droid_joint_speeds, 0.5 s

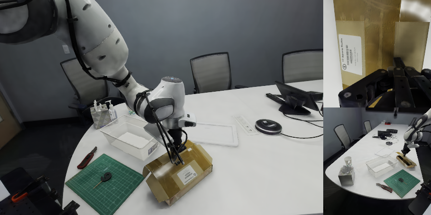R joints -27 46 4 -104 -3 150 -4, 582 -236 115, -2 4 -100, 32 95 3, 0. Camera 125 -531 631, 72 52 -46, 55 -83 -9

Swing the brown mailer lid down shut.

[0.00, 0.06, 0.00, 0.04, 0.01, 0.02, -0.01, 1.00]
